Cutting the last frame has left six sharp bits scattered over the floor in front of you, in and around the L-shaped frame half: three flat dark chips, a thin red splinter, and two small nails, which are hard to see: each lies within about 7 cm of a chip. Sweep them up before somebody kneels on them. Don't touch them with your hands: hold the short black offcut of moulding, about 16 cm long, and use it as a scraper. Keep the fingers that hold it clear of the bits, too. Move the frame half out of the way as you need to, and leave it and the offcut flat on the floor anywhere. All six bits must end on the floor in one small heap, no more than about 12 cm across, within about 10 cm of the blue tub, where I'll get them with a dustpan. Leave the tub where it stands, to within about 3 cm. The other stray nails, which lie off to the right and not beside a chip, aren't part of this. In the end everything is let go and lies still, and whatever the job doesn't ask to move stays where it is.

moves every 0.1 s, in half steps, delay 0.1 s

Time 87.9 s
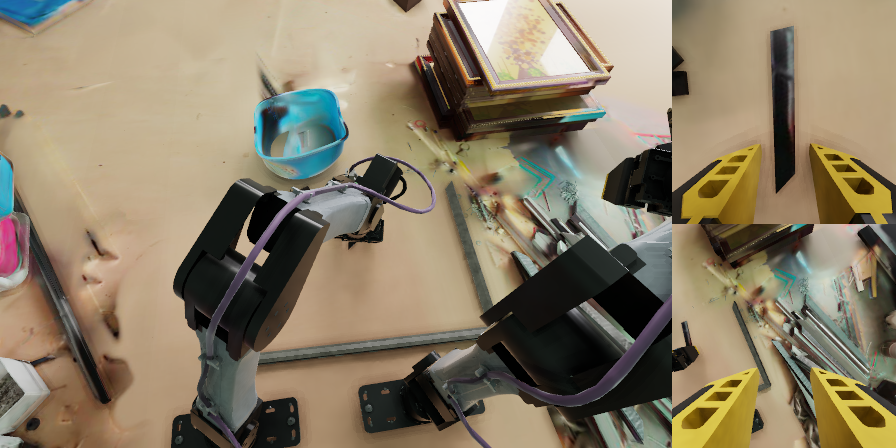C561 R602602318512589543596501472045 L511670342500593536600503493044

L510496490495504495500
L510462490495504495500
L510430490493504495500
L504402487495504495500
L500376488497504493500
L474366473499504492500
L450362463499504492500
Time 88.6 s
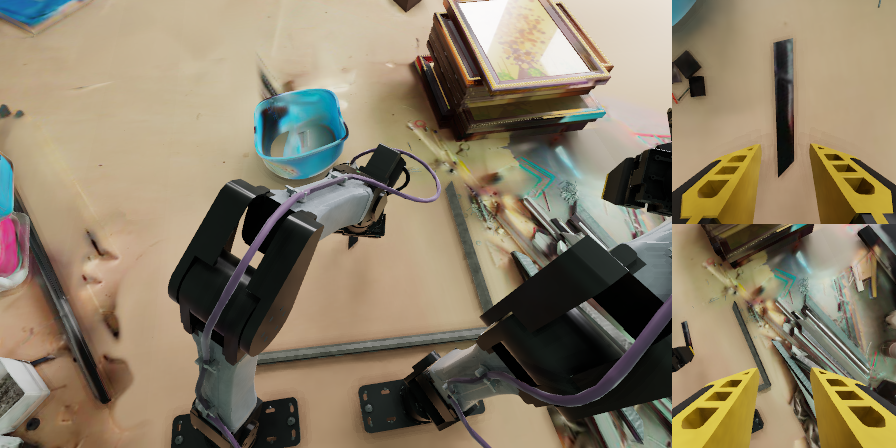C561 R602602318512589543596501472045 L511661341499594535600504493045

L431380453497504491500
L420406447495504493500
L420434435491508496500
L425444430489510496500
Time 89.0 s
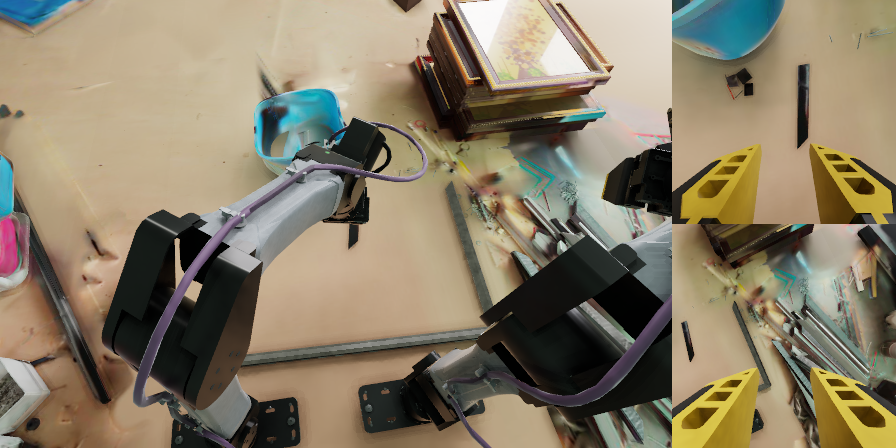C561 R602602318512589543596501472045 L499646338499593537600503496045

L427442432491510494500
L430436437495510493500
L432434437495512493500
L433438433495512493500
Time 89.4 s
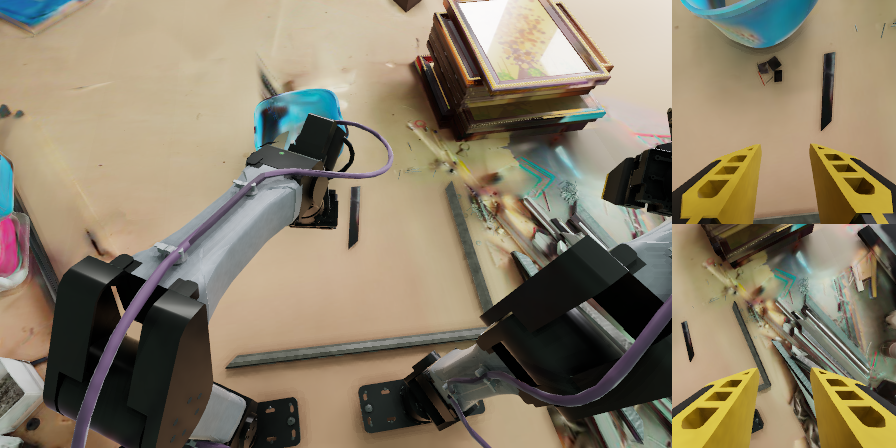C561 R602602318512589543596501472045 L488641334498593536600503497045

L435442431493512493500
L435444429493512493500
L437444430493514493500
L441446431493514493500
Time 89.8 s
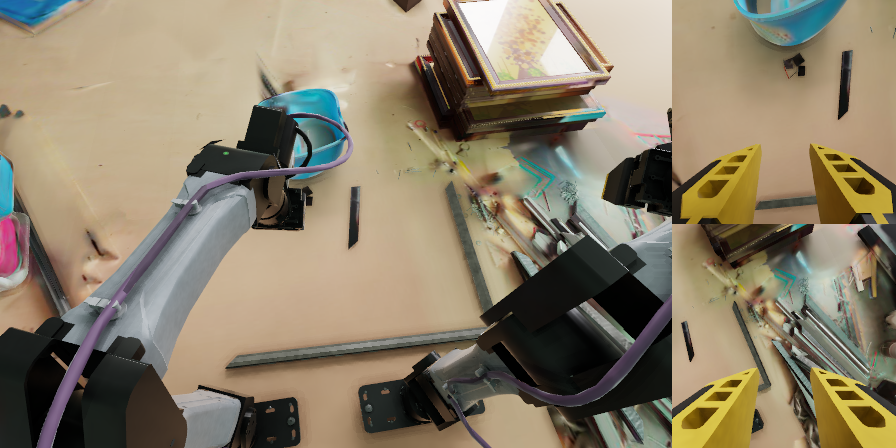C561 R602602318512589543596501472045 L475634329497593536600504498045

L444446429495514493500
L445444431496516491500
L453440435497516491500
L473446448500516490500
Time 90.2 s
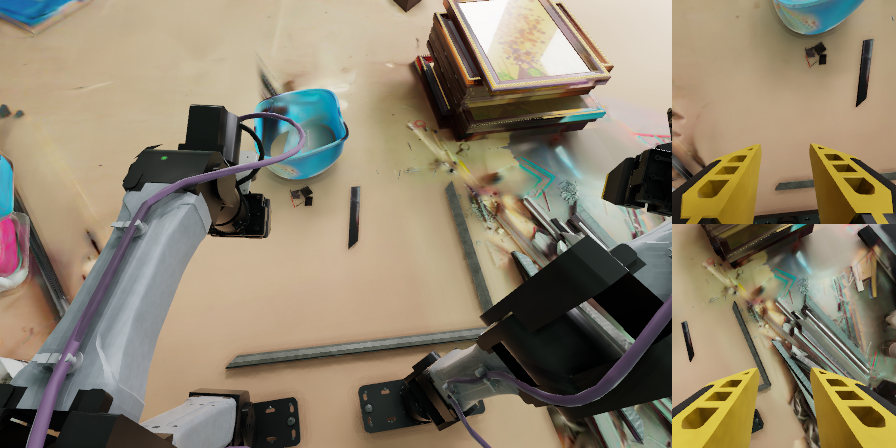C561 R602602318512589543596501472045 L462629322496594533600504499045

L485444457504516491500
L491444462506516489500
L491444462508514489500
L494444466508512489500
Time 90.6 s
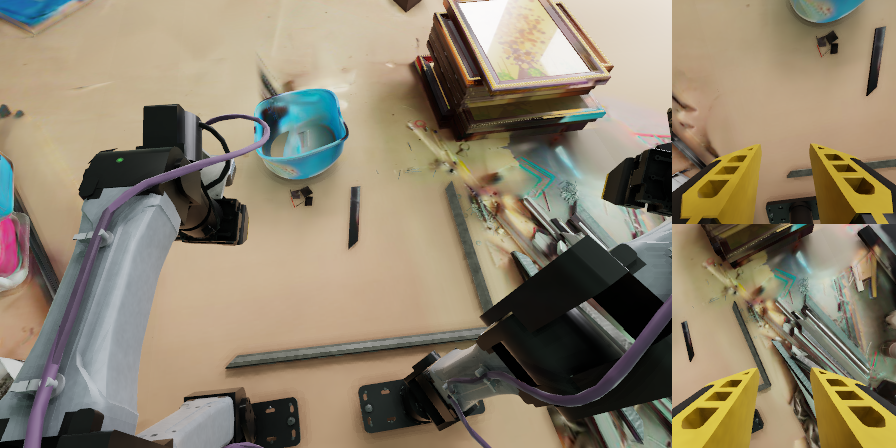C561 R602602318512589543596501472045 L454626317497595530600504497045

L502446468508512491500
L505450470508512491500
L507452473508512491500
L507454473510510490500
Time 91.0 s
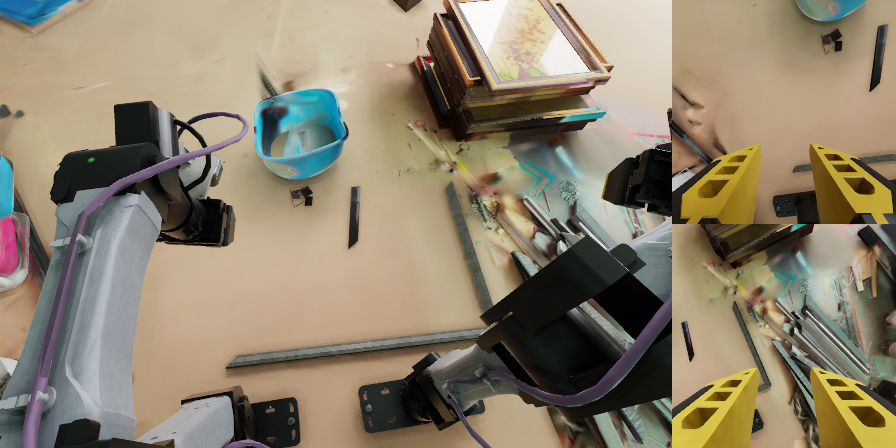C561 R602602318512589543596501472045 L451624316497595530600504496045

L507452473510510490500
L509452475510510490500
L514454478510510492500
L520458479510510492500
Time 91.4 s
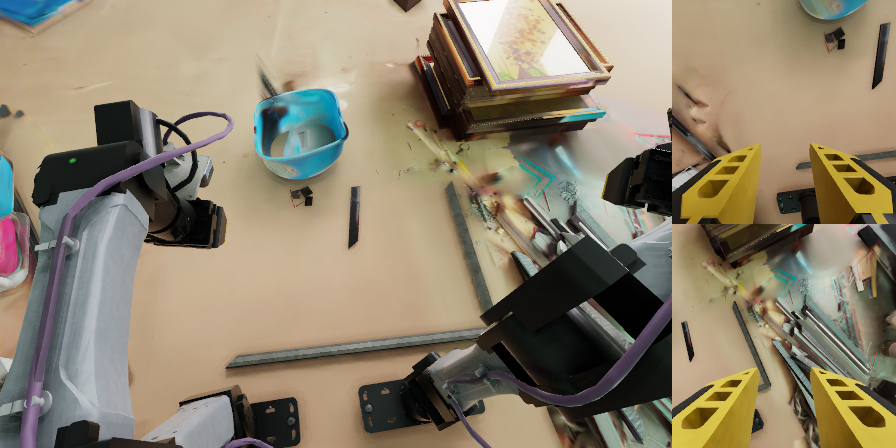C561 R602602318512589543596501472045 L448623315498595530600504495045

L522462480510508492500
L522462482510508490500
L522462482510508490500
L522462482512508490500
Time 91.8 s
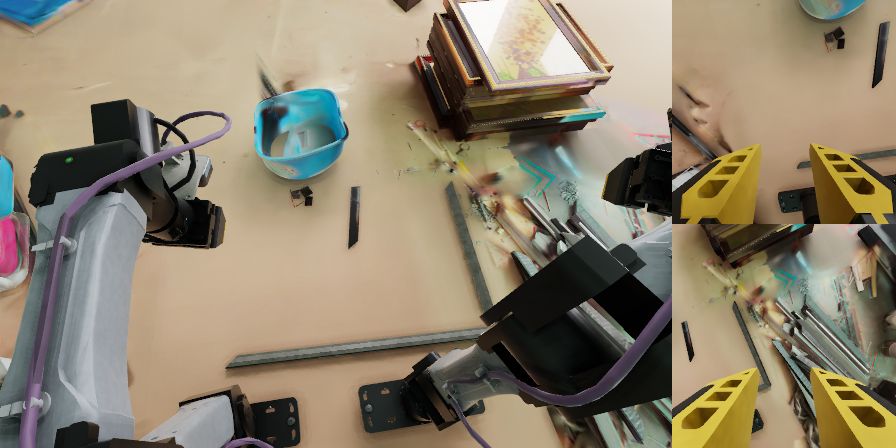C561 R602602318512589543596501472045 L448623315498595530600504495045

L522460482512506492500
L522462482510506492500
L522462482510506492500
L522462482510506492500
L522462482510506492500
L522462482510506492500
L522462482510506492500
L522462482510506492500
L521462484510506492500
L519466485510506492500
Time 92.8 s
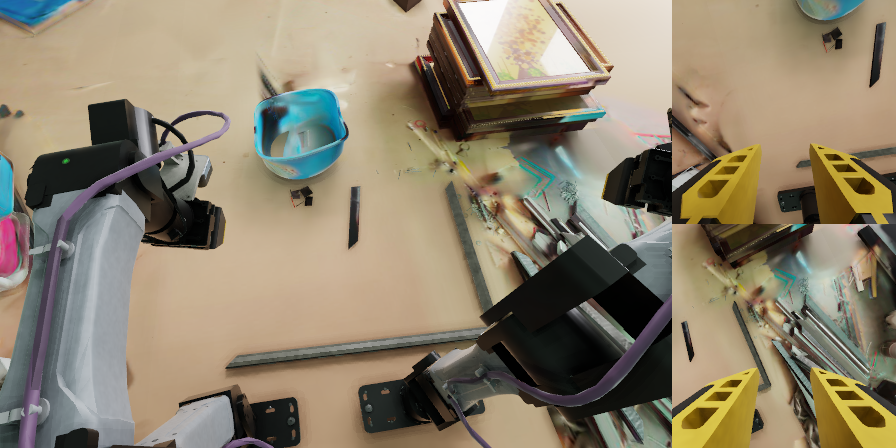C561 R602602318512589543596501472045 L449621314499595531600503494045

L514478490507504493500
L509490494503504494500
L507492493
L507492495
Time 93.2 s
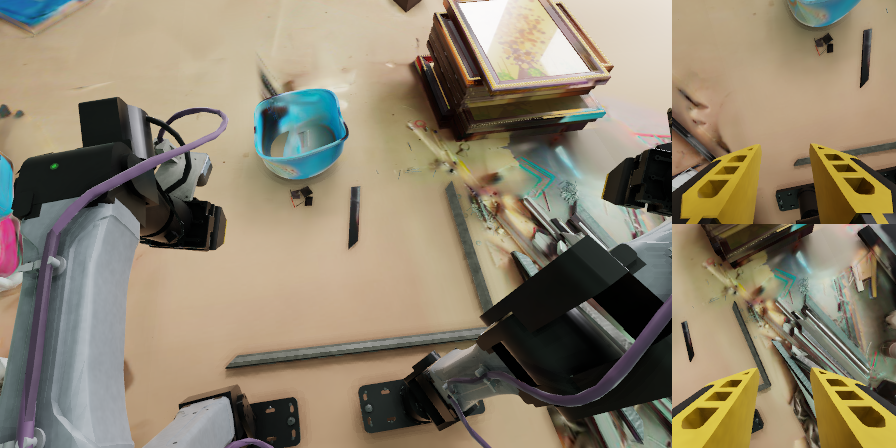C561 R602602318512589543596501472045 L450619313501594533600501493045

L507492495
L507492495
L507492495
L507492495
L505492495
L503494496
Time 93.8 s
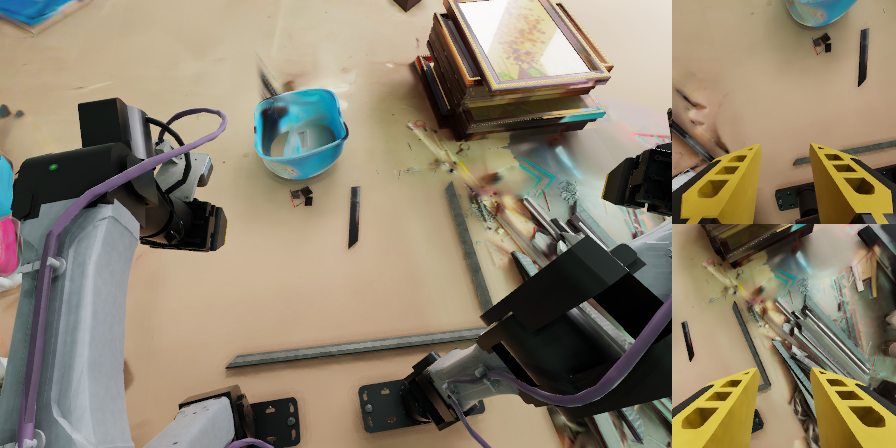C561 R602602318512589543596501472045 L451618312502594533600500492045

L502496498
hold
hold
hold
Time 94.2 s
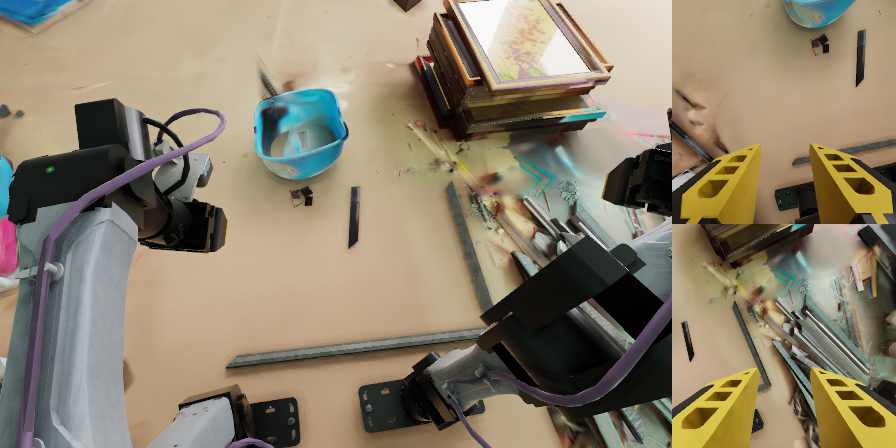C561 R602602318512589543596501472045 L451618312503594534600500492045

hold
hold
hold
hold
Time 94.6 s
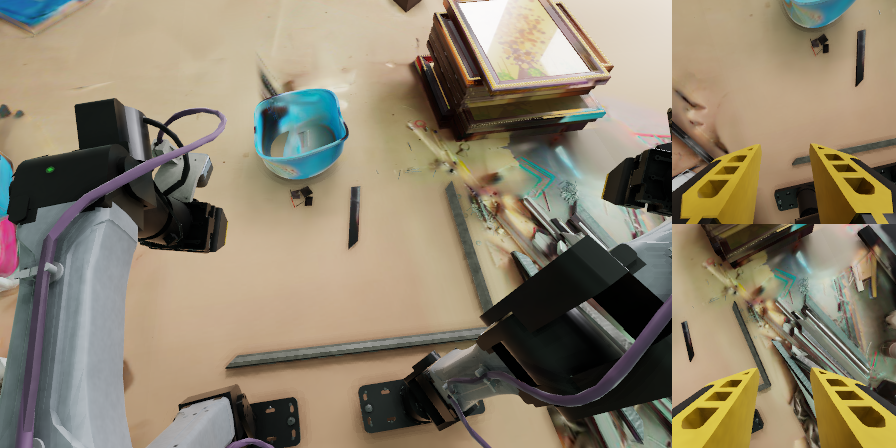C561 R602602318512589543596501472045 L451618312503594534600500492045

hold
hold
hold
hold
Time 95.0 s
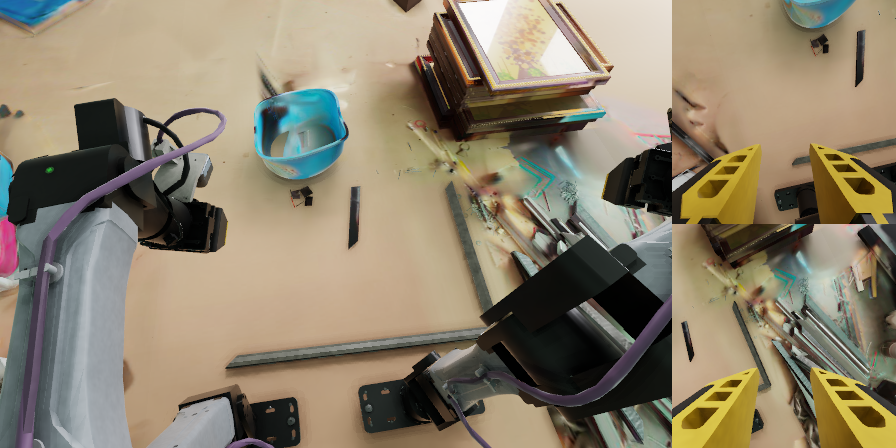C561 R602602318512589543596501472045 L451618312503594534600500492045

hold
hold
hold
hold
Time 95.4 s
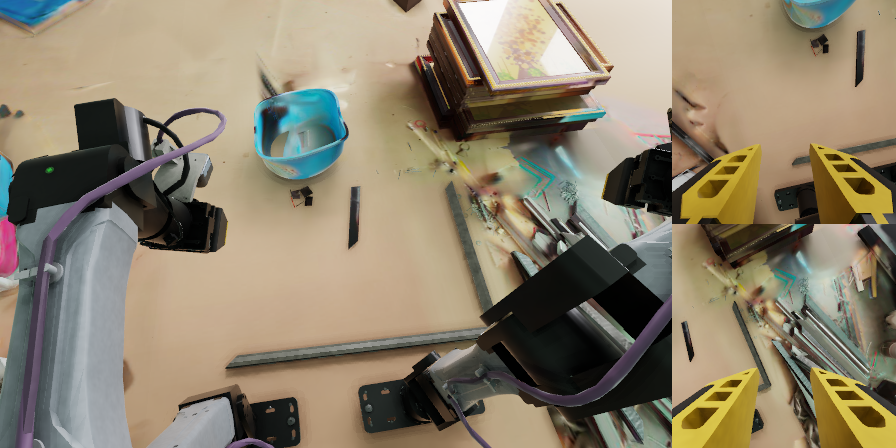C561 R602602318512589543596501472045 L451618312503594534600500492045

done
